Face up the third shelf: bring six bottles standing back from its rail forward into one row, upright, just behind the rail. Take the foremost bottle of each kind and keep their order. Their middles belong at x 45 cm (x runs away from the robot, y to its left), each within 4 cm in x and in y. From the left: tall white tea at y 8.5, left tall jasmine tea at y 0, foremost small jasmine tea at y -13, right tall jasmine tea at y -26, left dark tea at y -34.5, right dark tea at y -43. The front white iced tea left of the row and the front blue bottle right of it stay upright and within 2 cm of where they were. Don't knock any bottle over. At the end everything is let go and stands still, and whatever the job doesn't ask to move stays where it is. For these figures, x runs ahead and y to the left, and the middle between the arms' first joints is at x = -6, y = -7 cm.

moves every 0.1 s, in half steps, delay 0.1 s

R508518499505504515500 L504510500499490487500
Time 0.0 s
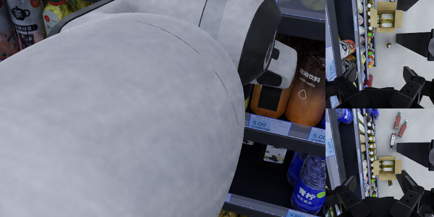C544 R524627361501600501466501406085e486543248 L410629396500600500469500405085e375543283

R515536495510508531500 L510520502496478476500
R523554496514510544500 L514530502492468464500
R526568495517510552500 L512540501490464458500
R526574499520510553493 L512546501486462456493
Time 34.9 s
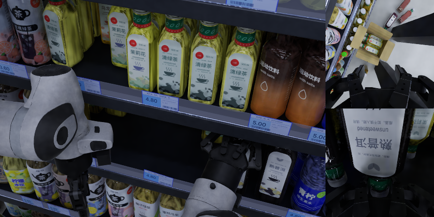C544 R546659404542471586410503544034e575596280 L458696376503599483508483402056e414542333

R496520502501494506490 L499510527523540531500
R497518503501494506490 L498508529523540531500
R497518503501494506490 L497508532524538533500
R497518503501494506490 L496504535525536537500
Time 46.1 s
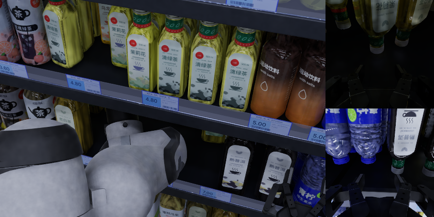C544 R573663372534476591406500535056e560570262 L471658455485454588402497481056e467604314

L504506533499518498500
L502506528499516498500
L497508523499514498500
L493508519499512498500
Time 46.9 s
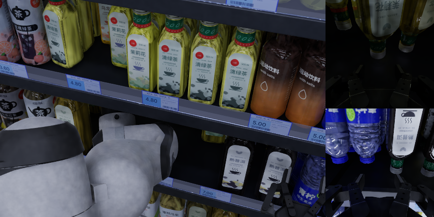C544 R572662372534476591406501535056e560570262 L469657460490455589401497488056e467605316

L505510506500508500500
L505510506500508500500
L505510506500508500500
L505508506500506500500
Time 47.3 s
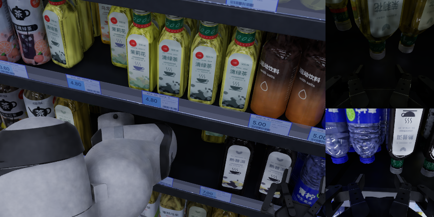C544 R572662372534476591406501535056e560570262 L469657460491456589401497489056e467606316

L504506505
L505502502
L507500501
L508498499
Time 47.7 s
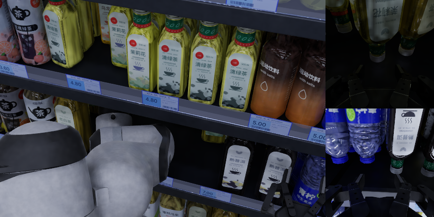C544 R572663372534476591406501535056e560570262 L469658461493455589400497491056e467607316

L508498499
L505498498
hold
hold
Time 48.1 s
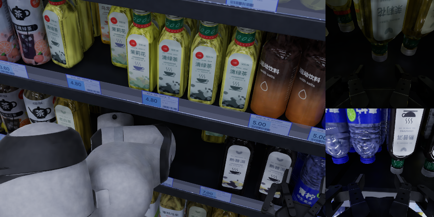C544 R572663372534476591406501535056e560570262 L470658461494455589400498492056e467607315

hold
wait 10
L495506513496506500500
L493512527492514497500
L493516543490520498500
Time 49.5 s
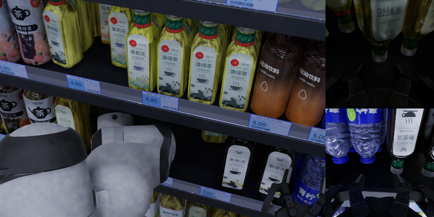C544 R572663372534476591406501535056e560570262 L470659462495457590400497492056e467608316

L491518552489522496500
L492516554492520497500
L497514552494516496500
L506512537496514495500
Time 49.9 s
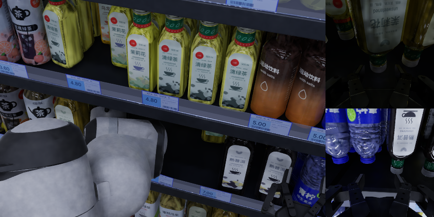C544 R572663372534476591406501535056e560570262 L467660468501461592400496500056e467609319

L513510534496512495500
L518510529498510496500
L518508525498510496500
L515508524498508496500
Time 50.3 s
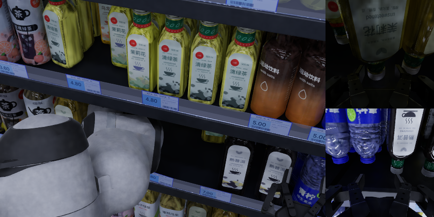C544 R572663372534476591406501535056e560570262 L467661472503462592400497502056e467610322

L513508523498508496500
L512508521498508496500
L512506521498508496500
L512506517498508496500
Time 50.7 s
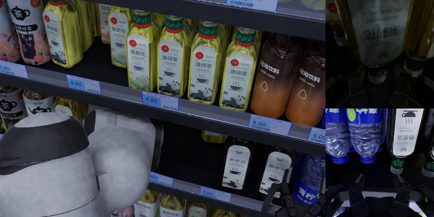C544 R572663372534476591406501535056e560570262 L467661473503462592400496502056e467610323

L511506515500506496500
L512506512500506496500
L512506512500506496500
L509506511498506496500
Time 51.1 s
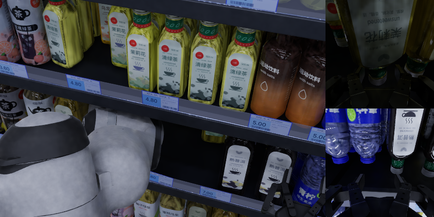C544 R572663372534476591406501535056e560570262 L468661474504462592400497503056e467611324

L505504506
L502504505499502498460
L501502502500500500460
L503500501500500500460
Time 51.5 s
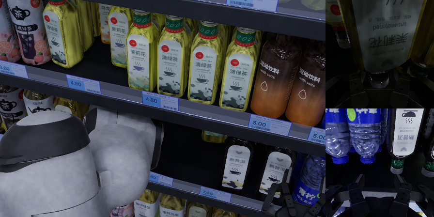C544 R572663372534476591406501535056e560570262 L468662475505462592400498505043e467611325

L502500499500500500460
L499500498500500500465
L499500498500500500466
L499492498502500499466
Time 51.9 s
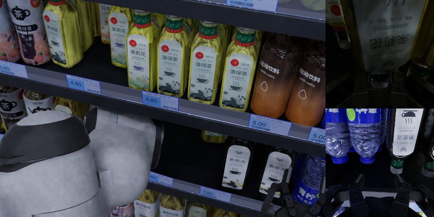C544 R572663372534476591406501535056e560570262 L469662475506462592400498505034e467612325

L500484500504500500490
L500484500
L499484498
L499484498
L499484498
L499484498
L499484498
L499484498
L501484497
L501484497
L501484497
L501484497
L501484497
L501484497
L501484497
L499488498
L499490498
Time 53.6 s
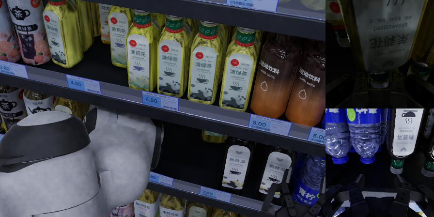C544 R572663372534476591406501535056e560570262 L469661475506461592400498506034e467612325

L499494498
L499496498
hold
hold
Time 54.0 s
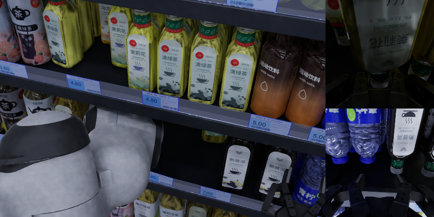C544 R572663372534476591406501535056e560570262 L469660476506460592400498506034e467612325

hold
hold
hold
hold
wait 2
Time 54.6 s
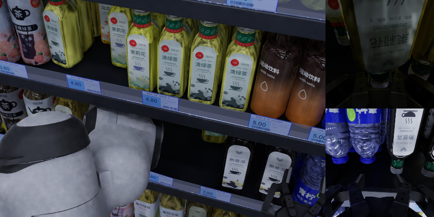C544 R572663372534476591406501535056e560570262 L469660475506460592400498506034e467611323

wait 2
L506500484
L510500469499502498490
L516498442499500498490
L519496421
L513496404499492498490
L508496393500486500490
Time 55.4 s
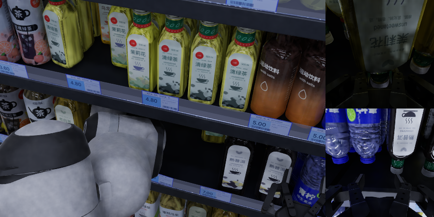C544 R572663372534476591406501535056e560570262 L472659467507460592400499507034e467610317

L500498414498486501490
L492498416498484501490
L483498415499482503490
L482496431499482503490
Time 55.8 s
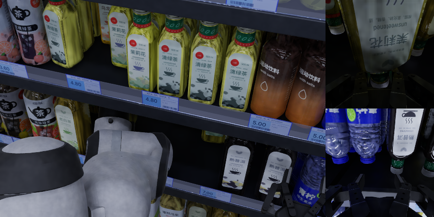C544 R572663372534476591406501535056e560570262 L473659454501460592400499501034e466605308

Re500500500 L487498453499486503490e490450492
L486498445499490503490
L482496431499490503490
L482496431499490503490
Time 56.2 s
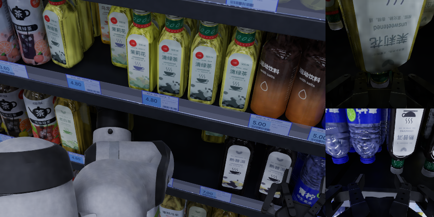C544 R572663372534476591406501535056e560570262 L470658446497461592400499496034e465600303

L484496422497494503490
L489496422
L489496432
L490496439499502503490
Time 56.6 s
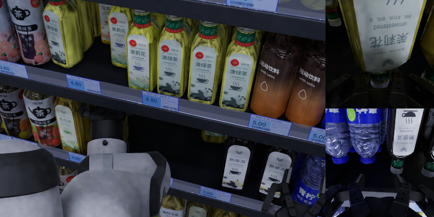C544 R572663372534476591406501535056e560570262 L468658436496462592400499495034e462595297

L490496450
L493496461
Re500500500 L497498473e491472504
L500502480502502499490
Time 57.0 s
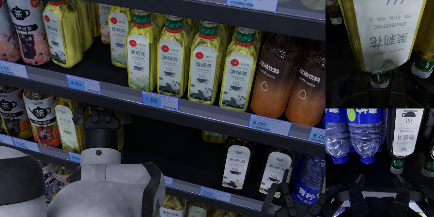C544 R572663372534476591406501535056e560570262 L466657431497463593400497496034e461592293

L502508481
L505508487
L507512490501504497490
L506516493
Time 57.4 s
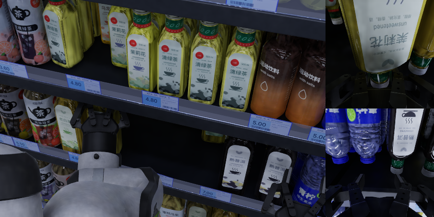C544 R572663372534476591406501535056e560570262 L466658429498463593400497496034e460591293

Re500500500 L506514495e503490521
L505514498501502497490
L506516499499502498490
L507520501
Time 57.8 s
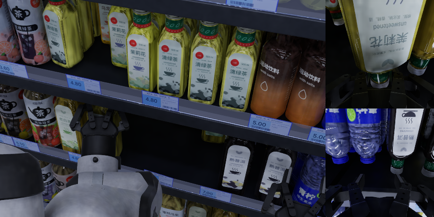C544 R572663372534476591406501535056e560570262 L465659428498462593400497497034e460591293

L507520501
L509520500
L509520500
L509520500
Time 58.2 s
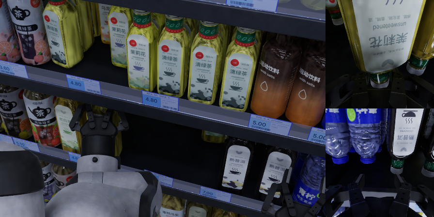C544 R572663372534476591406501535056e560570262 L465659428498462593400497497034e460591294

L509520500
L510520502
L510520502
L510520502493502499490
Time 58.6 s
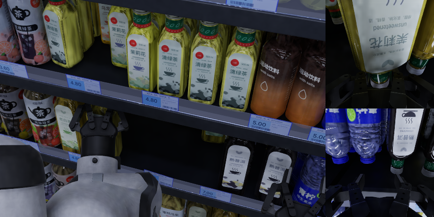C544 R572663372534476591406501535056e560570262 L465659428498461592400498497034e460590295

L509520500493502499490
L509520496494502501490
L508518494
L506518495
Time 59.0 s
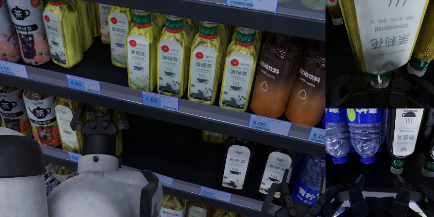C544 R572663372534476591406501535056e560570262 L465659429498462592400498497034e461589297

L506518495
L506514495498502501522
L506508495500502500522
L507504497500502500522
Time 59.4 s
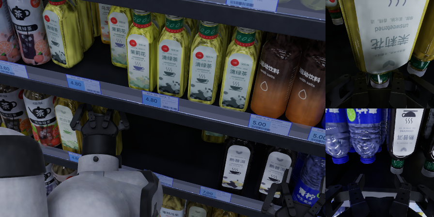C544 R572663372534476591406501535056e560570262 L466660429498462593400499497041e461589297

L505496498501500502515
L499488487501500502506
L496488476
L496486452
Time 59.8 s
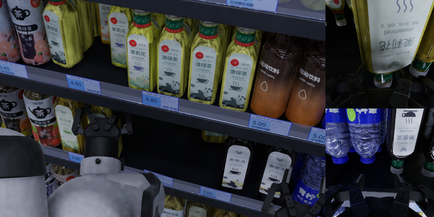C544 R572663372534476591406501535056e560570262 L467660428499463593400499498056e460589296

L495486430
L507486424
Re500500500 L503488439502496505500e479476468
L516488449502494505500
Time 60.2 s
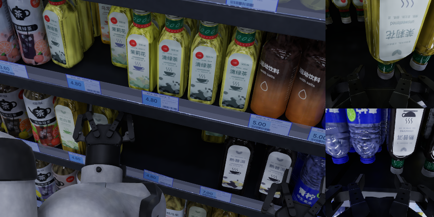C544 R572663372534476591406501535056e560570262 L470660420501463593400500501056e458586293

Re500500500 L502488471502492505500e490480498
Re500500500 L493488484502490504500e494478511
L516492501503494503500
Re500500500 L512496508502494504500e503490527
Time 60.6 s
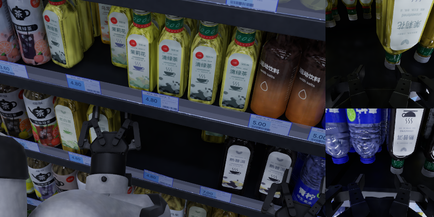C544 R572663372534476591406501535056e560570262 L473659416501462592400500501056e457584293

L539498518502498505500
L547500521502500505500
Re500500500 L536500517502498505500e509506524
L550500519503506507500
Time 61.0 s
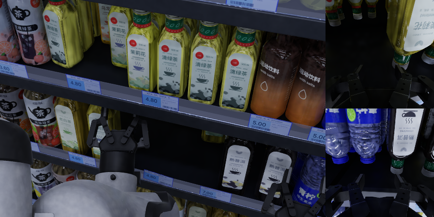C544 R572663372534476591406501535056e560570262 L480659418502461592400502503056e458584297

Re500500500 L534502513503506507500e510508522
L550504519503512507500
L555506519505514506500
Re500500500 L542506516504510505500e510514517
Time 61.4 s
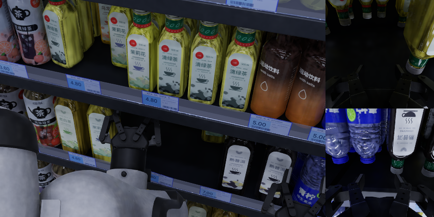C544 R572663372534476591406501535056e560570262 L487659420508461592400501509056e459584300

L552506522503516503500
L563510528503524503500
L562510529503526503500
L569512535503528503500
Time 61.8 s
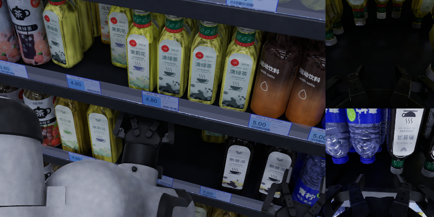C544 R572663372534476591406501535056e560570262 L497658423517460590402501520056e460584303

L574516541503532503500
L568516539503530503500
L572518546502530504500
L576520551502532504500
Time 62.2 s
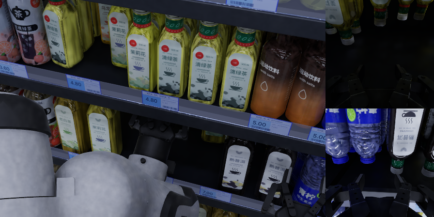C544 R572663372534476591406501535056e560570262 L508658427530459586406503534056e462587307

L570520547501530506500
L568520544501528506500
L562520540501526506500
L557520533499522507500
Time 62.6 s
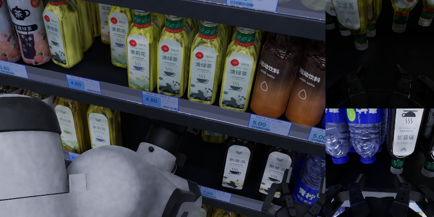C544 R572663372534476591406501535056e560570262 L518658432543459581412504548056e463591310

L546518528499518507500
L538518525499514507500
L531518521501512506500
L529518520501510508500
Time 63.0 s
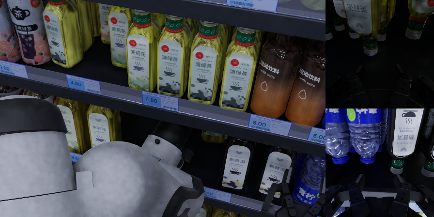C544 R572663372534476591406501535056e560570262 L524658434549459577417505555056e464593312

L526518519501510508500
L524518518500510509500
L521518517500508509500
L521518517500508509500
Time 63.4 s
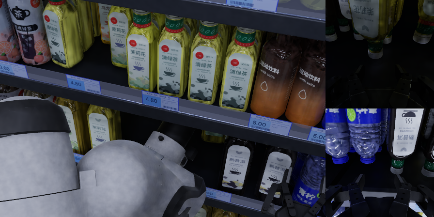C544 R572663372534476591406501535056e560570262 L528659435553460575419505559056e465595314

L518516516501506508500
L513516514501504508500
L508518512501504508500
L505518511501502508500
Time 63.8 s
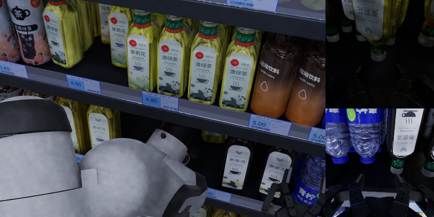C544 R572663372534476591406501535056e560570262 L530658436554460574421505561056e465596315

L502518510501502508500
L502516510501500508500
L502512505501502508500
L503508501
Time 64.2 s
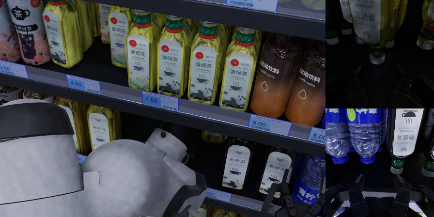C544 R572663372534476591406501535056e560570262 L529660438555461574421503561056e466598314

L504504494
L503502492
L502500495
hold
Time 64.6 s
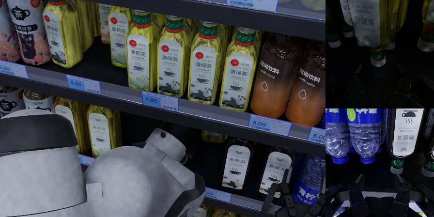C544 R572663372534476591406501535056e560570262 L530661437557461572422501562056e466600313

L495496502
L493496503
L495498502
L495498502
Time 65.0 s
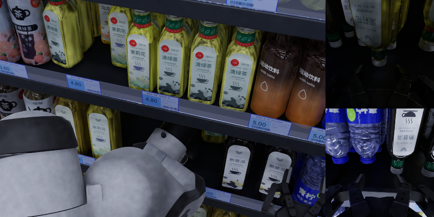C544 R572663372534476591406501535056e560570262 L531661437557461572422501562056e466600313

L494500501
L494500501
L494498501
L494498501
L494498501
L496498500
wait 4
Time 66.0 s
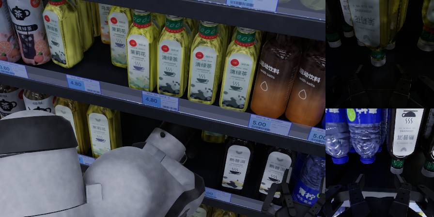C544 R572663372534476591406501535056e560570262 L530661437557461573422501562056e466600313

hold
hold
hold
hold
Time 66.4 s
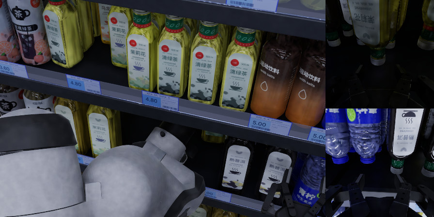C544 R572663372534476591406501535056e560570262 L530660437557462573421501562056e466599313

hold
hold
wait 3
L511500510500494500500
L523500521500492500500
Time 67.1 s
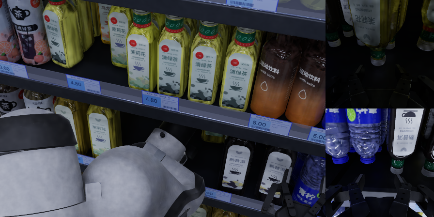C544 R572663372534476591406501535056e560570262 L530661437556462573421502562056e466599313

L536500530501490502500
L545502541501488502500
L547504545501490502500
L544506544501492502500
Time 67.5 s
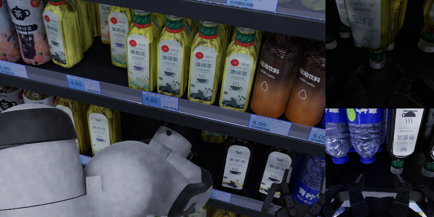C544 R572663372534476591406501535056e560570262 L533660441552461576418502557056e466599316

L535510534
L532514527
L530516523
L527518516
